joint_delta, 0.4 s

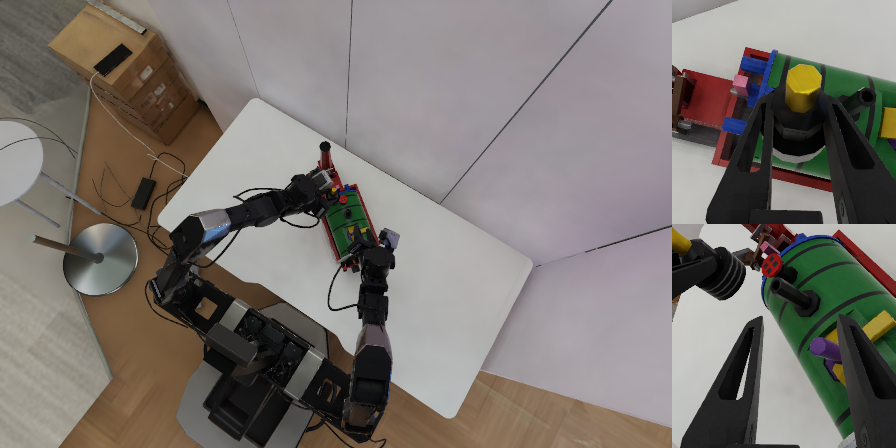R joints 25 113 -64 -21 15 35, 435 -79 250, 68 59 -44, 27 -76 -59, 40. L joints -30 124 -97 11 1 -7, 479 53 245, 69 -37 -62, -42 -90 7, 27. Camera 165 -159 1323, 22 14 -97, 53 -85 0

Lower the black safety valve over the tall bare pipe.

R500500499500501500501 L465513519383442589473
